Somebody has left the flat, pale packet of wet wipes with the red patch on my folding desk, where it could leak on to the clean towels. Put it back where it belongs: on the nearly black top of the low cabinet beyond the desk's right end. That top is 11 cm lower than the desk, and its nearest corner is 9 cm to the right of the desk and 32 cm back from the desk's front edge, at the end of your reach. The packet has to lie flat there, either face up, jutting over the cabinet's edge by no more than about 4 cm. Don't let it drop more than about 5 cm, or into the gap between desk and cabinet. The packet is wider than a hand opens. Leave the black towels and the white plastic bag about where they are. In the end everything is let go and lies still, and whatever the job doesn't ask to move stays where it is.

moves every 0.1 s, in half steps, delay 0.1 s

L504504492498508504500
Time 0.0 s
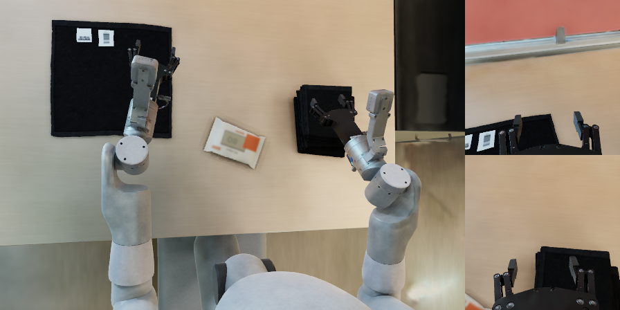C578 R599685291483560579598504518071e628674167 L493685318515529595599498485071e480678177

L511510487496518508500
L517520473493532514500
L524526461489542519500
L524532457487548523500
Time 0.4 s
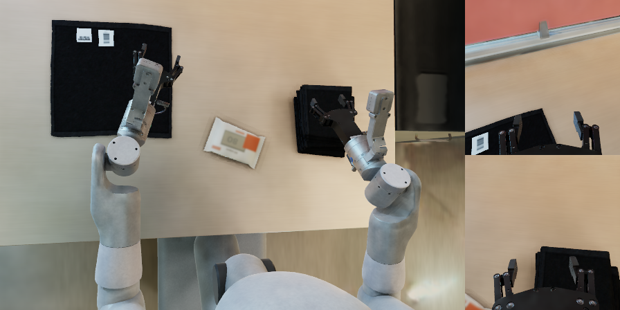C578 R599685291483560579598504518071e628674167 L496687314529534590595503468071e473676177

L526530457489550523500
L524526459489550521500
L524528457489550523500
L522526459491550524500
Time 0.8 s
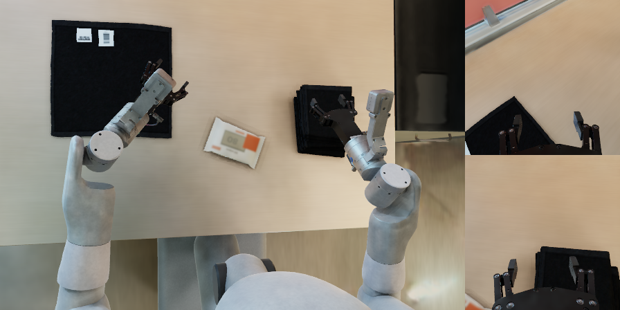C578 R599685291483560579598504518071e628674167 L503693304553547571576512436071e457668180

L524528459489550523500
L522528461489548523500
L524526461489550523500
L524526459489550521500
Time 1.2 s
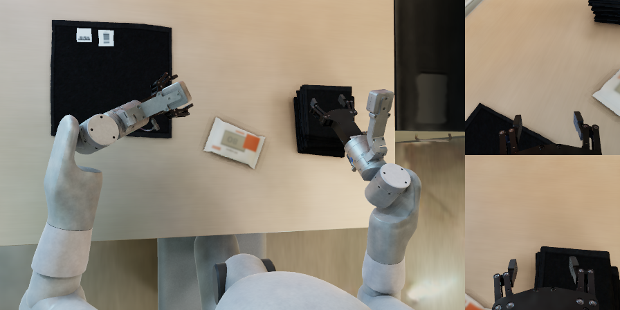C578 R599685291483560579598504518071e628674167 L509700295565562544544515412071e448661189

L524524463491548522500
L524528463491546522500
L526528461491548520500
L528532461489548519500e506464566
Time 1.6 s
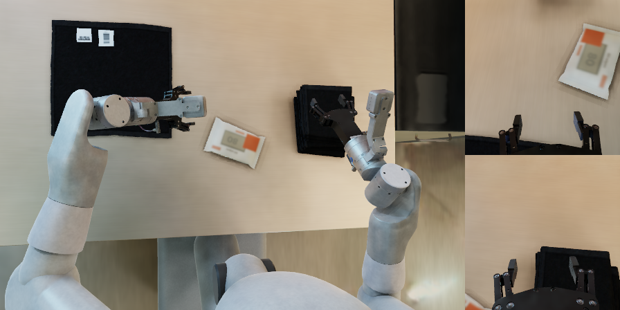C578 R599685291483560579598504518071e628674167 L514706285565575514508512401071e447655201

L528534463489544519500e508462569
L520534467491540520500
L522534467493538516500
L519526477495528510500
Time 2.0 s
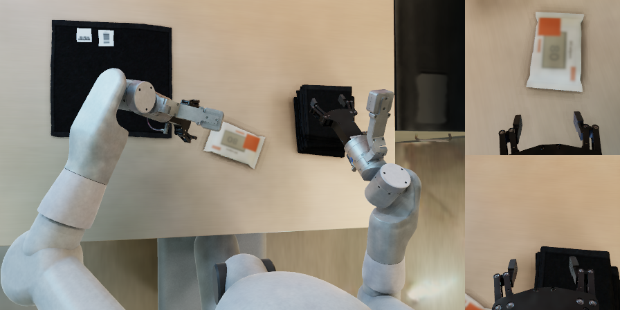C578 R599685291483560579598504518071e628674167 L519713277555583489476503403071e450650212

L513518485496518508500e506476532
L504508492498508504500e499480520
hold
hold
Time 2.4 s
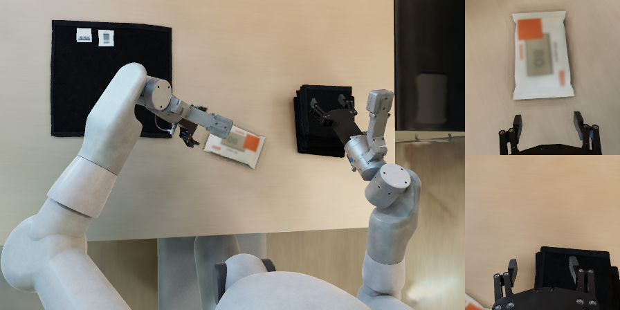C578 R599685291483560579598504518071e628674167 L521716274550585481465500406071e453647218

hold
hold
R507502482504504508500 L508518502500500500491
R514506465505508516500 L516538503500500500490
R526518429506514530500 L528544495500502500486
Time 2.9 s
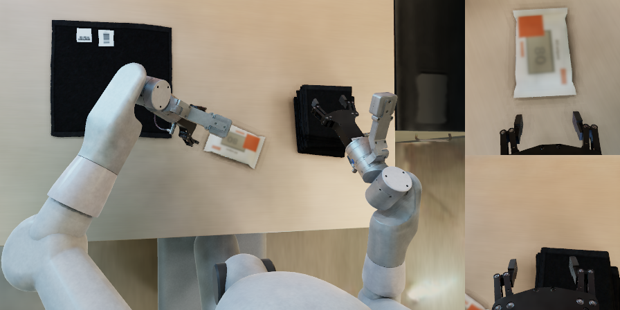C578 R600684289482557580598508516071e627673162 L522718275550585482466500406066e453647218

R533522408510518541500 L535542490498502500491e515494519
R540534390508520542500e469430334 L543524484498502500495e509486521
R542536386506520544500e460414348 L539508486
R544538384506520542500 L551498487502512502500
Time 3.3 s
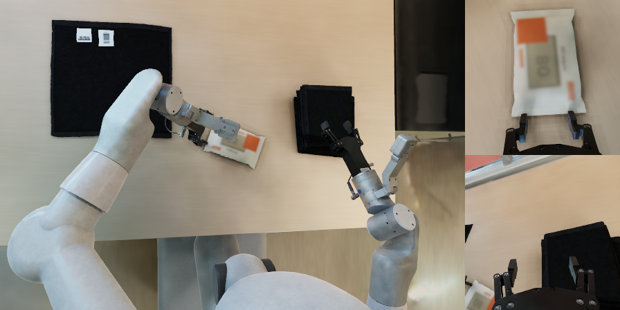C578 R605684276478543587595531509071e623666139 L528725273550585481465500406055e456647221

R546536386506522542500 L559500489502522502500
R540540380502522546500 L567500488500530502500e554482547
R539540378502520546500e476400427 L567500486500532502500e559476551
R531546371498514546500e503400442 L567500484504534504500
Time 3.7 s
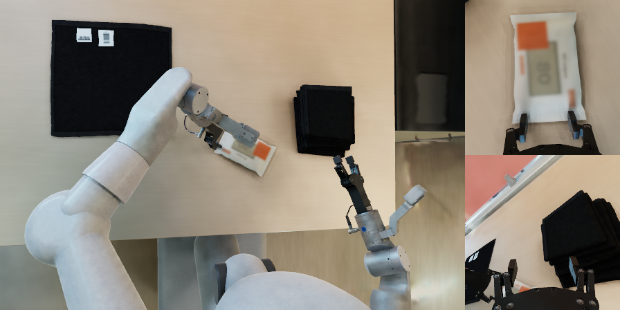C578 R612688254477529593580561501071e612649116 L539725271546585475453500412055e463646226

R519554363494506546500 L571500478502536504500
R511554364492502544500 L574500470502538504500
R507554366490498542500 L572500468504536502500e572476534
R499554368488494541500e535452488 L568500460502536502500e567470530
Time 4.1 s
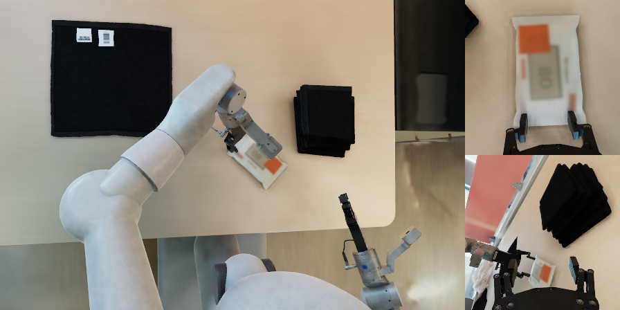C578 R616697226473519594550586497071e612631107 L554725266536587465430500428055e479644234

R495554370486490541500e542466496 L560502461504538504500
R487556369486488541500 L561502453504538504500
R491554375486490539500 L559502447504536502500
R477558397488492533493 L555502443502534502500e562478509
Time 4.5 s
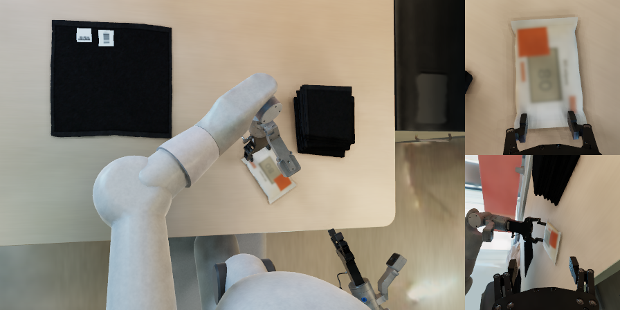C578 R615705203463516591526596493071e617626106 L565725259526588460416500446055e491640238

R466560420491492528493 L549502443502534502500e560474509
R448560461495496516483 L537504436506524504500
R438560493498498506487 L536502420506512502500
R445544509502500502486 L531502412504506502500
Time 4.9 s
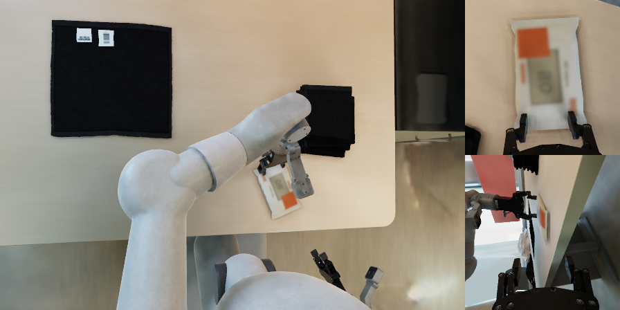C578 R606718186455515588507599487058e620631109 L576725245515590459406500465055e501637240

R461530510502500502492 L525504415e500492504
R482514507500500502495e512512509 L520504425502502500500e504490504
R494506504e520500505 L515504437
L513504447502502502500
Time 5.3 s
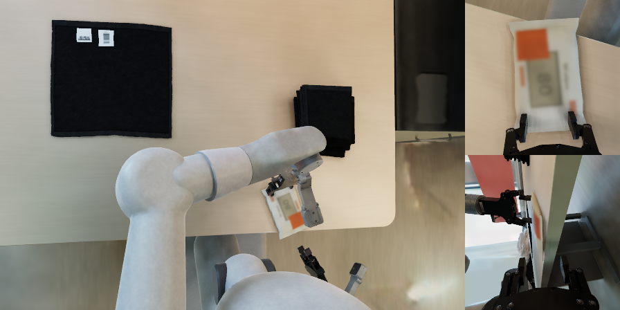C578 R600724187455514588506599488047e618637110 L581725232515591461406501466055e500636240

L512504455
L508504470
L503504484
L500504494
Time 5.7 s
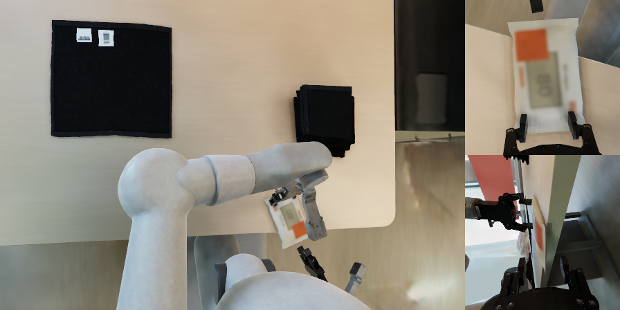C578 R600724187454514588506599487047e620637111 L584725224514591462406500467055e501636240

L500502494
L500502496
hold
hold
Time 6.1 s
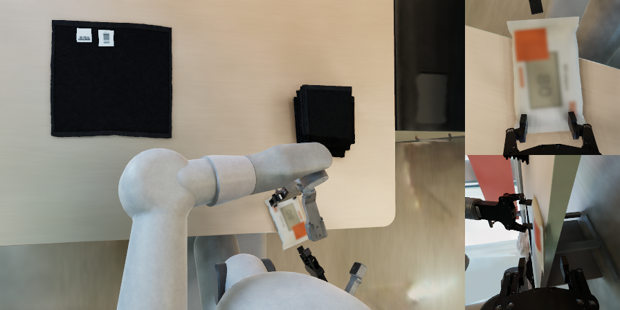C578 R600724187454514588506599487047e620637111 L584725224514591461406500467055e502637240

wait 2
R496500508 L500500492
R491502518 L503500486
R485502527502500500494 L505500482
R480502533502500500494 L507500484
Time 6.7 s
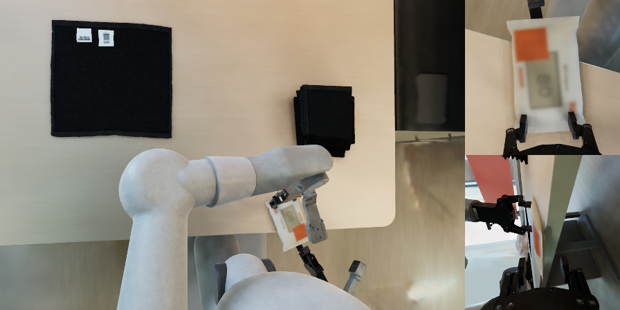C578 R599725189454514588507599487046e620637111 L584725222513591461406500467055e502637240

R480502535502500500492 L502482492
R480500533502500500495e508510506 L498466502
R483500525500498502478e510506507 L475458521
R487500517500498502480 L456460532e455456522
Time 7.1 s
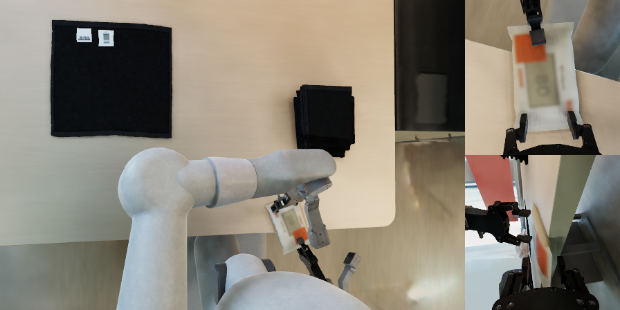C578 R595725195454514588507599488035e620639112 L583722220513591461405499468055e500635240

R493500510500500500469 L424462534e427448520
R496498504500500500479 L400466535
R498498500500500500489 L401474521
R498500498500500500491 L413480507
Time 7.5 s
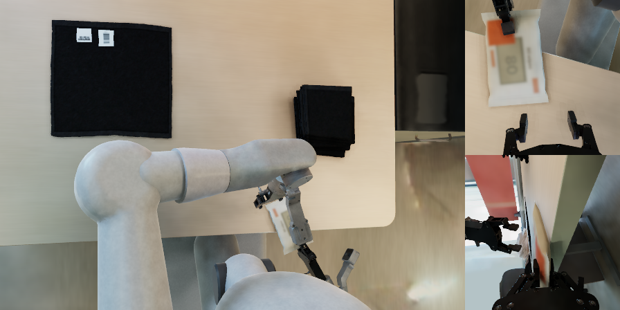C578 R594725197454514588506599488010e620640113 L567715225513591461405499467055e486627243

R498500498500500500492 L440486503e446460499
R498500498500500500492e512498503 L460488506e468460502
R500500498e514498503 L479490509
R500500498 L494494508
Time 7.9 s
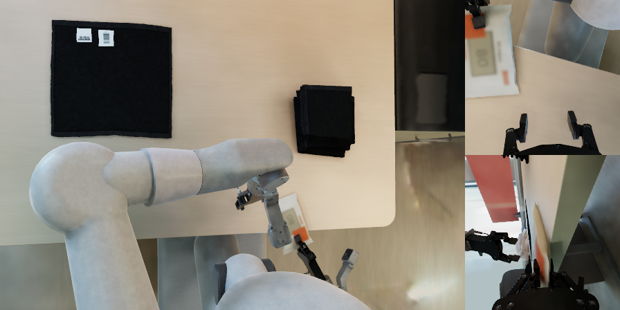C578 R594725197454514588506599488009e621639112 L556713224513591461405499467055e476621243

R504474500 L502496506
R508450500 L502496506e506478506
R531436514 L502496504e508476506
R553436525 L500498504
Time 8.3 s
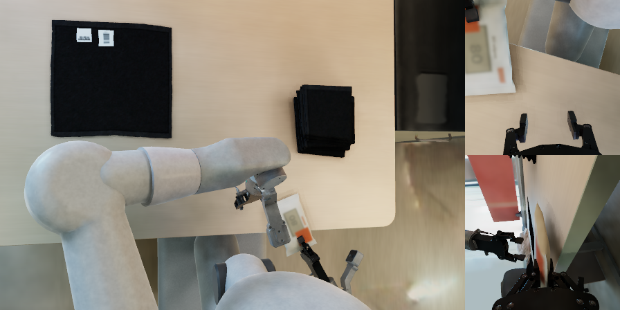C578 R595719198454514588506599487009e622635111 L555713225514591461406500467055e475619243

R551450527
R537468522
R519484513
R506492506 Le506486504
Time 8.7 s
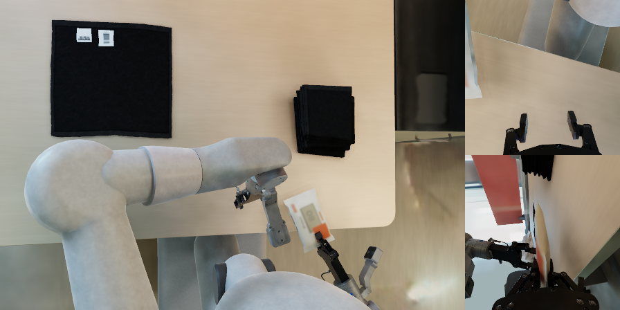C578 R604711202454514588507599487008e627629110 L555713225513591461406500467055e476618243

R500496502 Le506486504
R500496504
R500496504
R500496504
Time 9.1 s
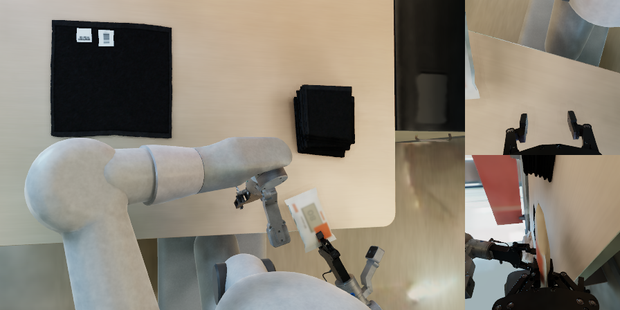C578 R604711202454514588507599487008e627629110 L555713225513591461406500467055e476617244

hold
hold
hold
hold
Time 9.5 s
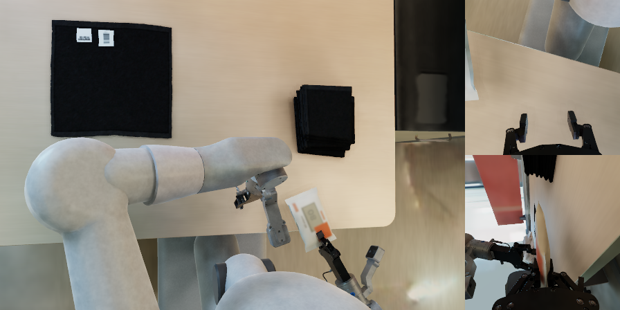C578 R604710202454514588507599488008e628628110 L555713225513591461406500467055e477617244

R524496503498504500493
R548492507496508502493
R587488513492516502493
R615484516490522501493
R629480517490522499493
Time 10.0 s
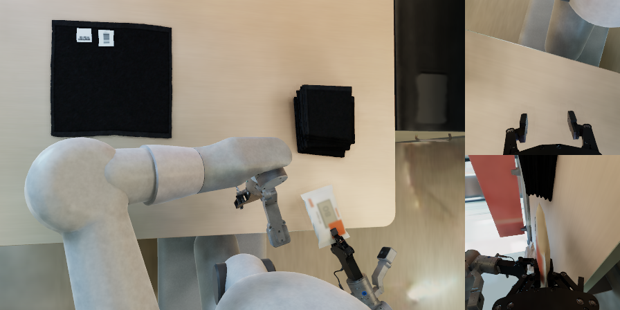C578 R618708205462517591503599483008e629626110 L555713225513591461406500467055e477617244

R631480517490522499493e488494493
R631482521490524501493e480504495
R637480525490528501493
R630484539490526499493
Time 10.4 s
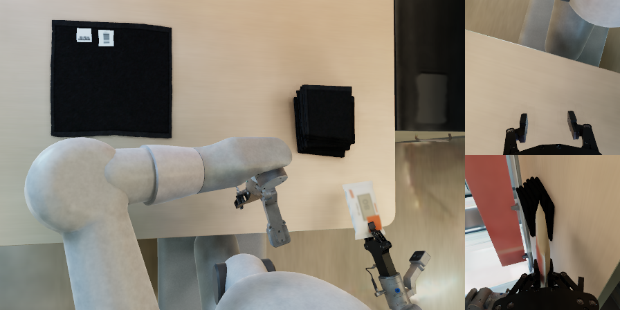C578 R645705209478524595498597475008e629625109 L555713225513591461406500467055e477617244

R625488551490526499493e503532512
R617492568490526501493e505548518
R614492580492526502493
R603496596492524500493
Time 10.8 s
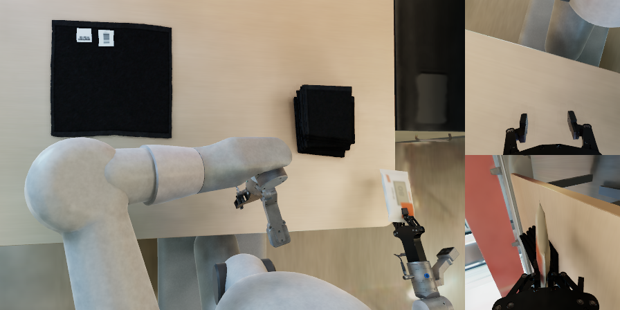C578 R670704219497533594490594467008e631631112 L555713225513591461406500467055e477617244

R595500605492524500493
R582504615494522502493e521586561
R576506620494520500493e514600577
R573502630498524500493
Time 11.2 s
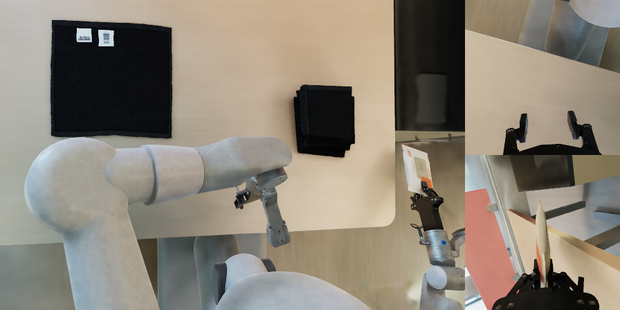C578 R688708239512542590483590460008e637643122 L555713225513591461406500467055e477617244

R567504634498522502493
R561508635496520502493e518584619
R563506634496520502493e507582633
R561502637500524504493
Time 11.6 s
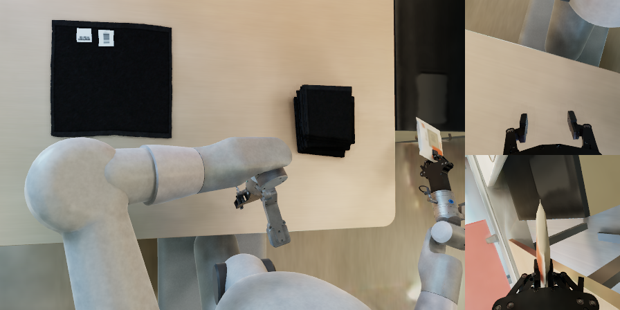C578 R702712262526548584476587457008e642658142 L555713225513591461406500467055e477617244

R561506633498522502493
R559514625496518500493
R560524615496518500493e508510651
R551544593498516502493e499502640
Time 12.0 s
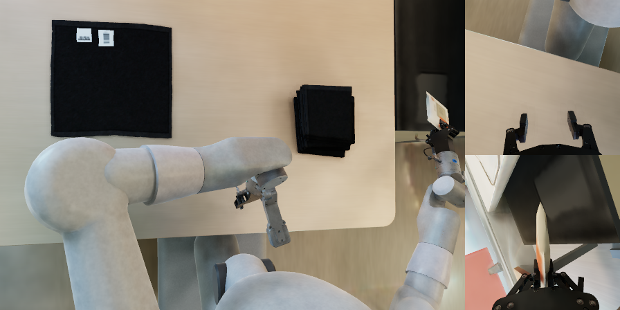C578 R715718285538552576469585457008e646665169 L555713225513591461406500467055e477617244

R538562576502512504493
R523566549500508504493
R518552533500506502494
R511538521
